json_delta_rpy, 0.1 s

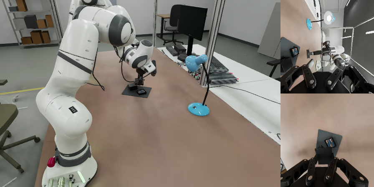R 431 23 118, -1 41 -91, -27 -88 -39, 53. L 460 188 259, 1 -100 0, 0 0 100, 88. Camera 125 -1041 694, 24 82 -53, 96 -28 0

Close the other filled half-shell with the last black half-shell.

{"right": {"position": {"x": -2.0, "y": 2.5, "z": -11.6}, "rotation": {"roll": -5.3, "pitch": -1.3, "yaw": 5.8}, "grip": 0.14}}
